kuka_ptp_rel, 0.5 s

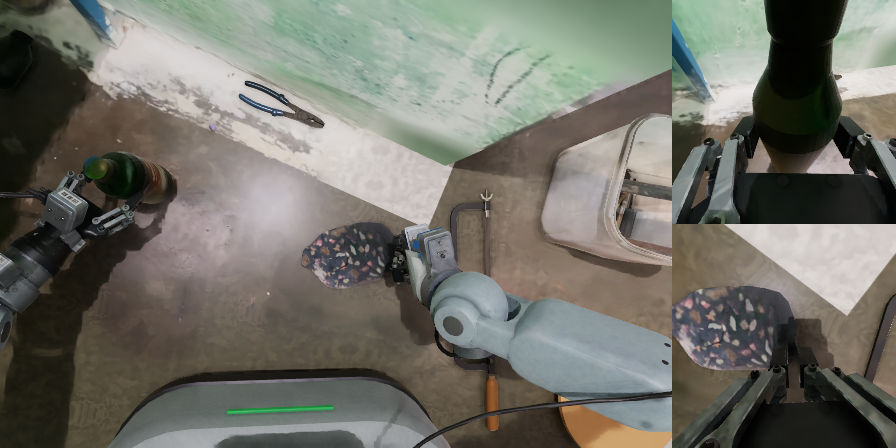R joints -30 34 -66 101 92 -18 40, 267 -228 50, 20 4 -98, 25 -97 1, 10. L joints 88 -55 -26 -89 -19 -5 28, 404 239 165, 73 -51 -46, -57 -82 0, 66. Camera 302 -2 880, 3 -12 -99, 0 -99 12

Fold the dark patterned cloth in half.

R: PTP_REL {A1 -1.01, A2 -0.93, A3 3.44, A4 6.81, A5 2.25, A6 -2.30, A7 6.33}
R: GRIP(0.0)
L: GRIP(24.6)
